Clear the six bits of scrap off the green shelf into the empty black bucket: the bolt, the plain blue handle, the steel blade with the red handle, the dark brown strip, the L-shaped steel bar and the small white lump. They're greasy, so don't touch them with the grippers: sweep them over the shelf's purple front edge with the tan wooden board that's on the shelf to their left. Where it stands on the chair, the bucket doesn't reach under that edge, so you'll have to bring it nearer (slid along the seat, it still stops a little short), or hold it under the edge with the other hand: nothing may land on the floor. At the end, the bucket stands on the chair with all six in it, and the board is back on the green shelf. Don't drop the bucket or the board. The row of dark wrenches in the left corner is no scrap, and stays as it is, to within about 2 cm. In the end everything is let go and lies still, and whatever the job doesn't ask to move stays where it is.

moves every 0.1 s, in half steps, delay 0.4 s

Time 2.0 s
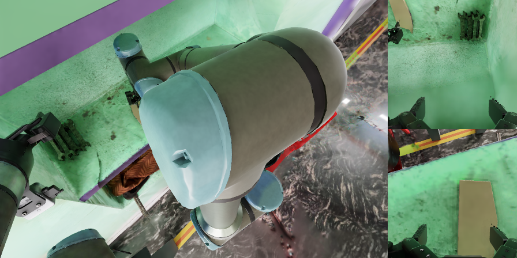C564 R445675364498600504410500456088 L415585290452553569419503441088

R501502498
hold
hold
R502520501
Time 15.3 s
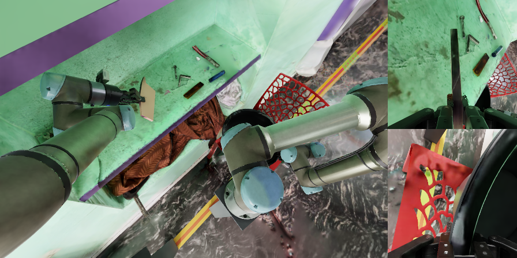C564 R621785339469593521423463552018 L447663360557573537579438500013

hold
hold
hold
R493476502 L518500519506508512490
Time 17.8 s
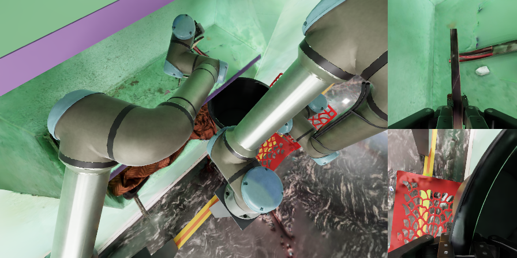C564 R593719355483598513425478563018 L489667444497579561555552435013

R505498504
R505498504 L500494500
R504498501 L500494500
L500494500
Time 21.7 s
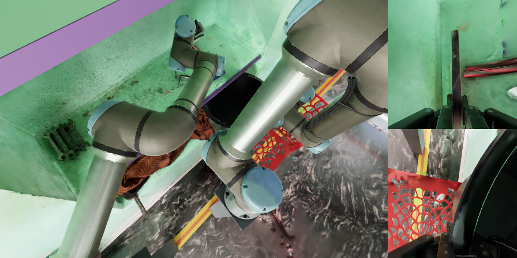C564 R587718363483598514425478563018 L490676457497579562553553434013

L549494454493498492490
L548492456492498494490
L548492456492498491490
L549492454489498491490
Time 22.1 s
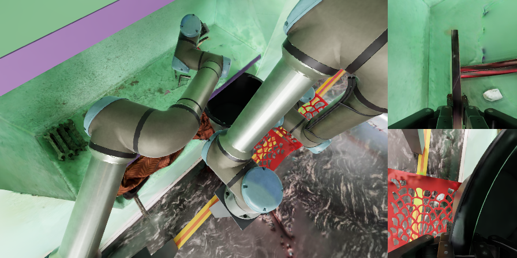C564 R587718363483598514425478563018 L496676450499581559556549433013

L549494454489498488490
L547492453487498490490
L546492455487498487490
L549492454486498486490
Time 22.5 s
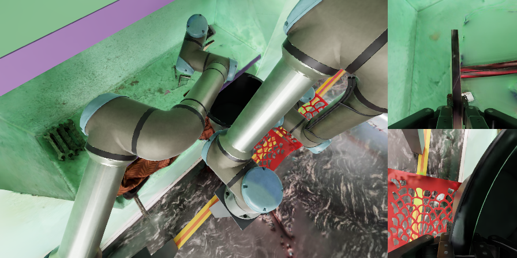C564 R587718363483598514425478563018 L506675441503584554559542431013

L549494454484498485490
L549494452484498485490
L547494453484496485490
L547494453484496485490
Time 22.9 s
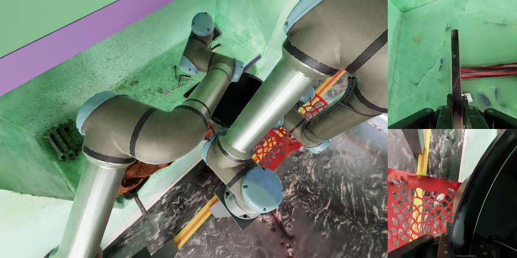C564 R587718363483598514425478563018 L514675433508588546563531429013

L549494454484498485490
L547494453484498485490
L547494453484498485490
L547494453484496485490
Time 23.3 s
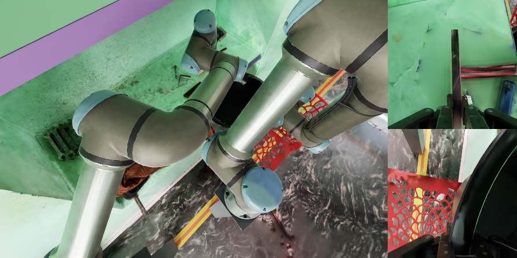C564 R587718363483598514425478563018 L521675426515591538567519428013

L547494453485498483490
R499500502498500499481 L547494453485498483490
R499500502498500499480 L544494454485498483490
R499500502498500499481 L546494455484498485490
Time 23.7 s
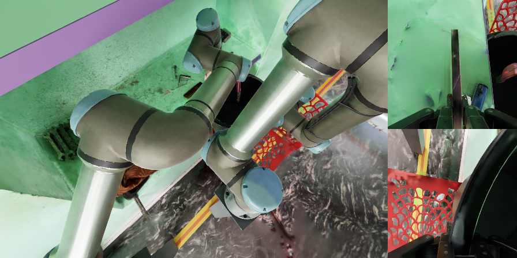C564 R587718363483598514425478563020 L530674416524593528569504428013

L529496470490498490490
L516496487495500496490
L503496500
L502494501
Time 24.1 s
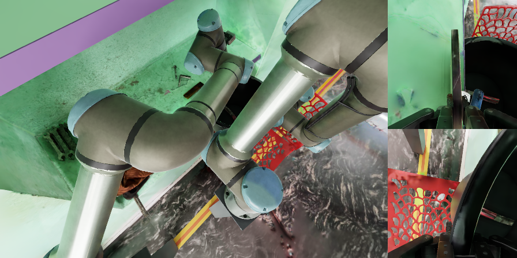C564 R587719363484598513425479563020 L538674408533592519570490429013

hold
hold
hold
hold
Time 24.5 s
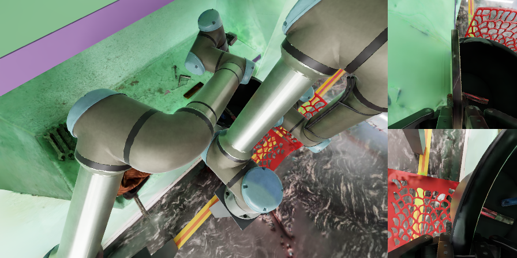C564 R587719363484598513425479563020 L539673406535592517570487430013

hold
L485476503505500504490
L469454506508500506490
L429450510521498519490
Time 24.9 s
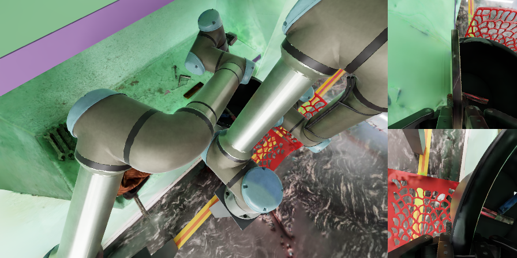C564 R587719363484598513425479563020 L539673406535592517570487430013

L399466515529496528490
L372484516536496539490
L368488518537496540490
R478496485500494497490 L363494522537496540490
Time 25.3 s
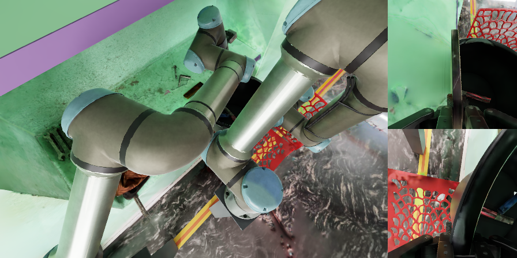C564 R587719363484598513425479563020 L536669407532593521570492429013

R457490471498488496490 L365498526535496536490
R434486455495482493490 L367502535529498531490
R432484454495480493490 L368506541527498527490
R429486451495478491490 L371508551521498522490
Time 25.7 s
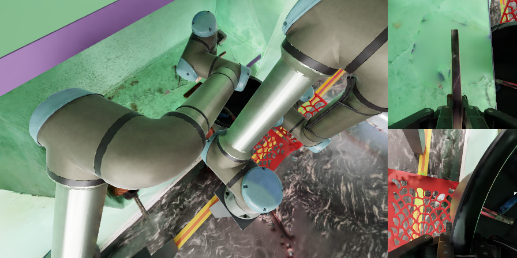C564 R586718363484598513425479562020 L511666410507590544570527433013

R430484453496478492490 L373518550518498519490
R434486455496480492490 L393516548513498516490
R437486457495482493490 L411512539513498513490
R463492473497488495490 L451508523507498508490
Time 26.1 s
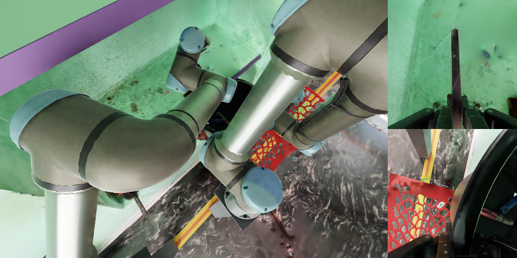C564 R574716355487599509417484553020 L488666417491580559563550441013

R484496488498494499490 L477504510
hold
hold
hold
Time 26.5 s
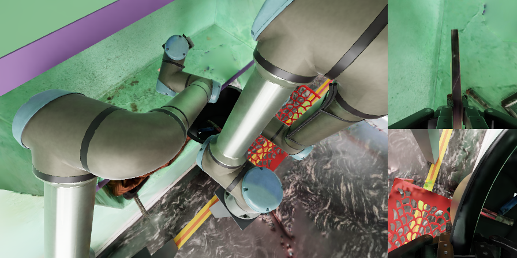C564 R564713348490599505411489545020 L473669424485575564560559446013

hold
hold
hold
L500518500
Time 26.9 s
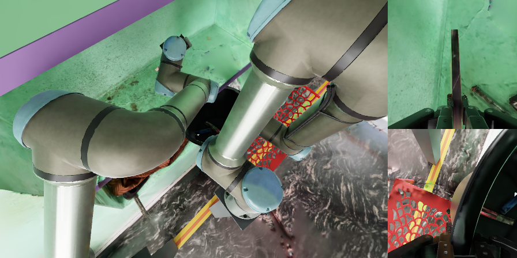C564 R563713347490599505411489543020 L471669424484574565559560446013

L500534500
L506542492
L512536484
L526522470498500499490
L535510462497502498490
L543498452495502493490
L543492452493502492490
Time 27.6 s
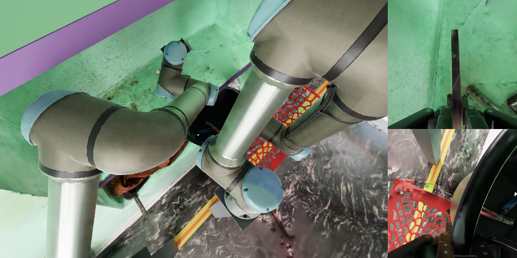C564 R563713347490599505411489543020 L472675423484574565559560446013

L543492452490502487490
L541492451487502484490
L543492450484502482490
L543492450484500482490
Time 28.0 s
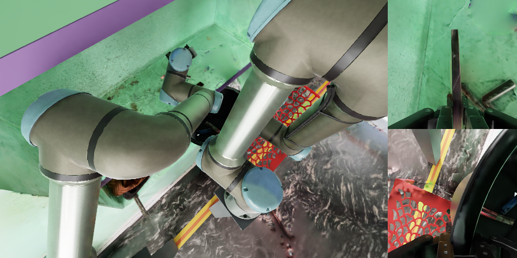C564 R563713347490599505411489543020 L479676416487577563561556444013

L543492450482502481490
L541492451481502479490
L543492450479502478490
L540492450477500477490
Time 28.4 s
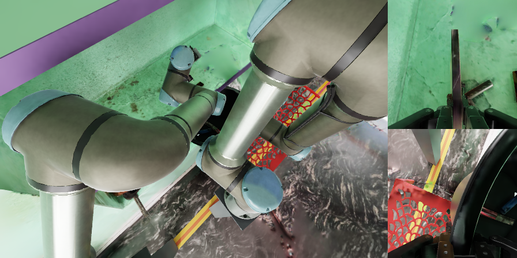C564 R563713347490599505411489543020 L486675408494582556565546439013

L540492450479500475490
L539492451479502475490
L541492451479502475490
L540494450477502477490
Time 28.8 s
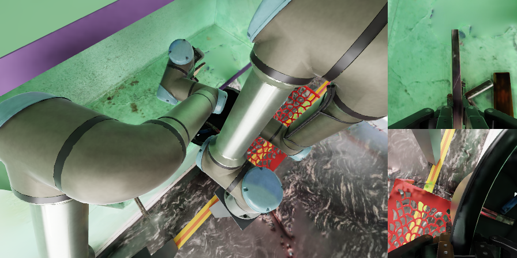C564 R563713347490599505411489543020 L495675398507589544569527433013

L540494450477502477490
L539494451479502478490
L540494453479502478490
L541496451479500478490
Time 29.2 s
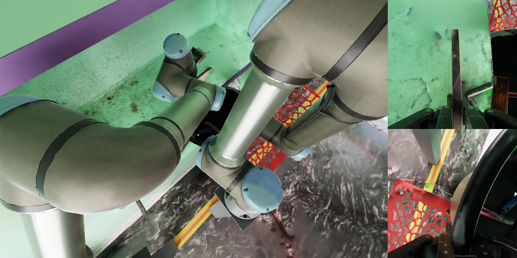C564 R563713347490599505411489543020 L502674389521593531571507430013

L525496469487500487490
L508496486495500493490
L497496500
hold
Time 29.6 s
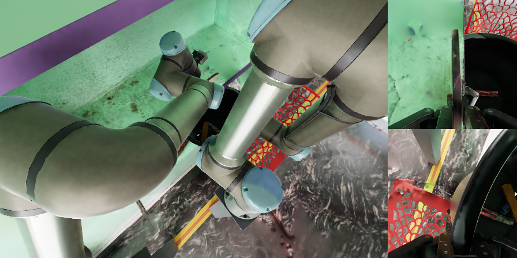C564 R563713347490599505411489543020 L510674381534592518570488430013

hold
hold
hold
hold
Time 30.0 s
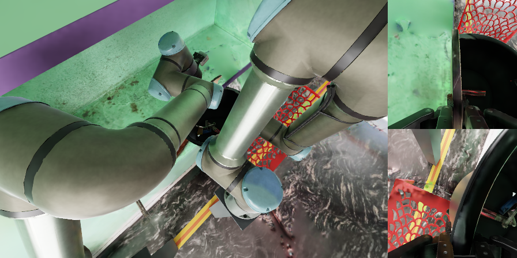C564 R563713347490599505411489543021 L511674379537592516570484430013

hold
hold
hold
hold
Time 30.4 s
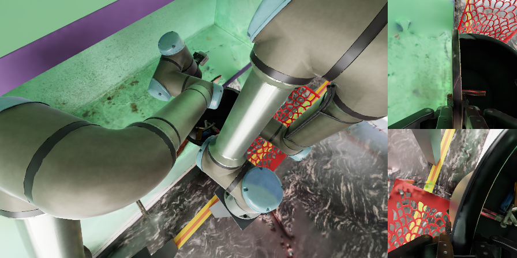C564 R563713347490599505411489543021 L511673379537592516570484430013

hold
R523502493
R547504489500502500490
R575508480500504500490
R583508479502506501490
R590516477500506503490
R589522481500506503490
R582540486
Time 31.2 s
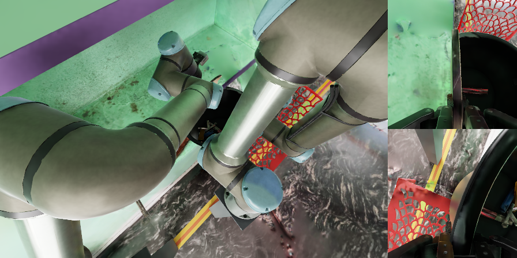C564 R570714346490599505411489544021 L511673379537592516570484430013

R579550491500506500490
R574570500500506500490
R572582503500508500490
R562594508499506502490
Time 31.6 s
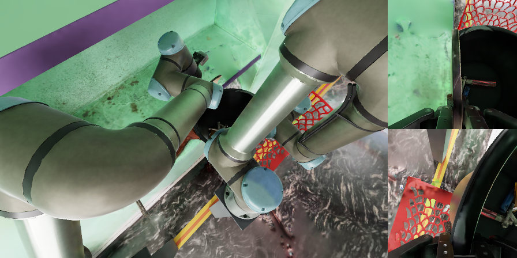C564 R586717342489599506413488548021 L511673379537592516570484430013

R557596512499506502490
R551600513499506502490 L480476502505504507490
R551600513500508500490 L461452507513508513490
R545592508502506501490 L421448493527514524490
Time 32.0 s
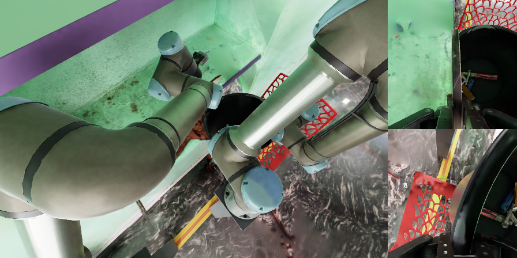C564 R599731343490599507415488551021 L511673379537592516570484430013

R538584504500504503490 L397464479538516530490
R527576498502502504490 L374484459547518537490
R521574496503502505490 L370490455549518539490
R516570492505502507490 L369504442549516539490
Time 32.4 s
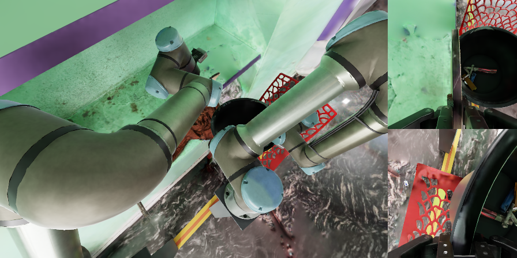C564 R609749346490599507417488555021 L505667380532593521567494426013

R516570490505500509490 L375510439548512536490
R513564487505500509490 L378522432545508533490
R513556487505500509490 L381526428544506532490
R509546489504500511490 L384532424543504529490
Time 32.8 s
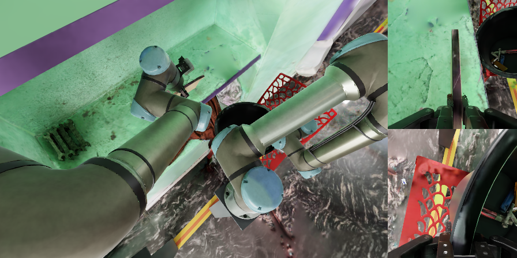C564 R613762345487599510418484555021 L482665372514588546556531423013

R512540489506500512490 L386534422543504529490
R510538487506500512490 L398536429539504525490
R511538486507500511490 L406534435533502523490
R513538487507500511490 L438532459522502515490
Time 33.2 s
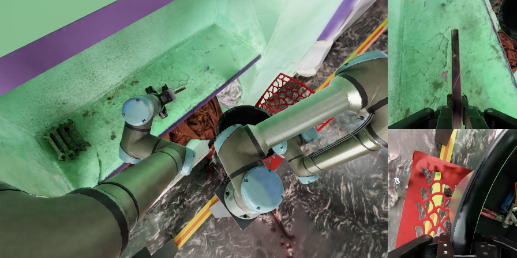C564 R616771344483598513419479555020 L463668360502575566544559433013

R513538487508500512490 L463532473514500511490
R513538487507500513490 L489532491508500506490
R513536487506500512490 L495534493505500504490
R505524491504500508490 L503522500
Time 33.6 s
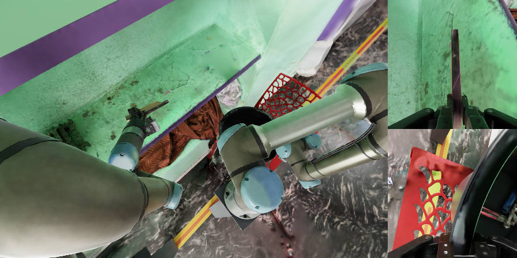C564 R619778342476596517421471554019 L445674348493556582533579448013

R499510494 L502510501
R494502498
R496500499
R496500499
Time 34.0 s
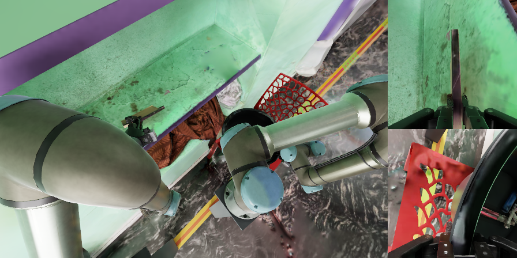C564 R622785340469593521423463552019 L442680346491551585529583453013

R496502499
R496502499
R496502499
R494500498
R494500498
R494500498
R497500498
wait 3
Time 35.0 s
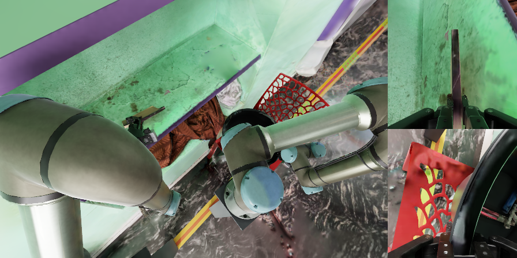C564 R622785340469593522423462552019 L442680346491552585529583453013

R498500499500500500538 L500500500500500500522
R498500499500500500538 L500500500500500500522
R500500500500500500538 L500500500500500500522
R503500500498498499530 L500500500500500500514
R503502500498498499517 L511500483
R503500500498500499505 L520500468
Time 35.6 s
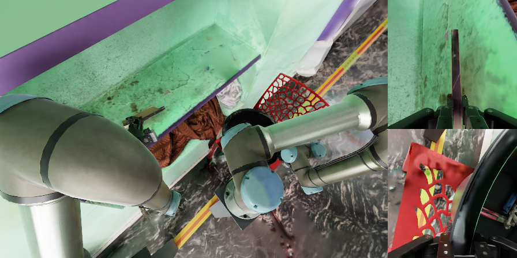C564 R621785339469593522423462552027 L442680346491552585529583453021

R511476496 L529496457
R517454491 L526492457
R525430484 L529472454500500500535
R529426482 L533452449500500500535
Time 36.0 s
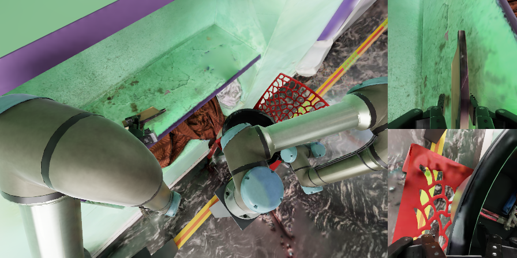C564 R621785339469593521423463552057 L443680343491552585529583453035

R529422482 L535430449500500500535
R529424482 L534420448500500500523
R526428483 L531420451501500498511
R526432483 L530424452
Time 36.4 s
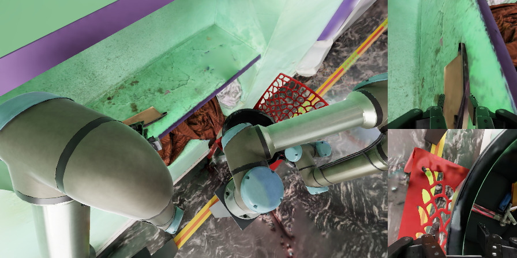C564 R624775337469593521424462552057 L448676335491552585529583453047

R519456489 L520454472
R509480495 L509478489
hold
hold
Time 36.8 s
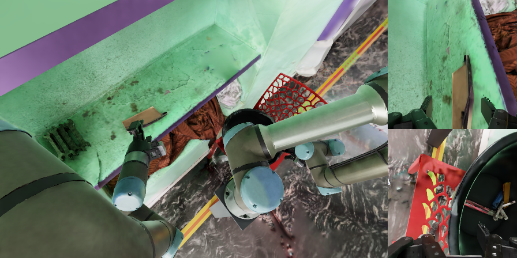C564 R629762334469593521423462552057 L454662326491552585529583453071

hold
hold
hold
hold
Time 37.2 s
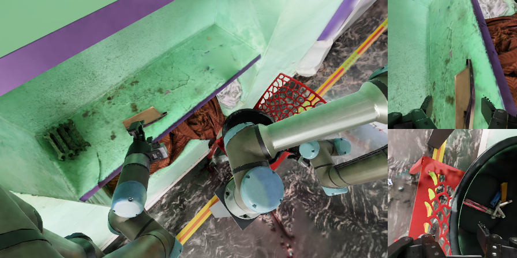C564 R630759334469593521423462552057 L455660325491552585529583453071

hold
hold
hold
hold
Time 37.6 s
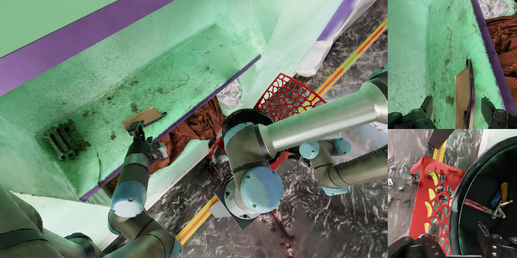C564 R630759334469593521423463552057 L455660325491552585529583453071

hold
hold
hold
hold
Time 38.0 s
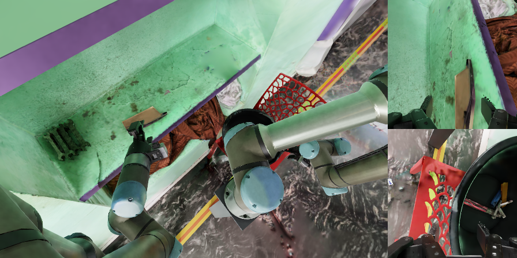C564 R630759334469593521423463552057 L455660325491552585529583453071

done
